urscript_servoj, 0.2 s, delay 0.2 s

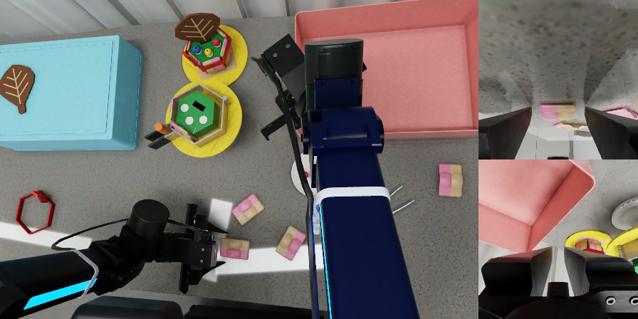R joints 2 118 86 -25 -10 -30, 510 -191 171, 49 24 -83, -55 83 -8, 14. L joints -32 130 41 27 39 54, 231 -23 12, -5 -72 -69, 100 -7 0, 59. Camera 322 -210 726, 13 21 -97, 3 -98 -21
servoj([0.0344, 2.0651, 1.5069, -0.4363, -0.1781, -0.5232]) # right
rq_move(211) # right
servoj([-0.5576, 2.2768, 0.7082, 0.4628, 0.6811, 0.9382]) # left
rq_move(75) # left

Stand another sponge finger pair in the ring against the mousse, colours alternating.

servoj([0.0350, 2.0667, 1.5087, -0.4322, -0.1707, -0.5212]) # right
rq_move(214) # right
servoj([-0.5576, 2.2782, 0.7082, 0.4655, 0.6822, 0.9371]) # left
rq_move(202) # left
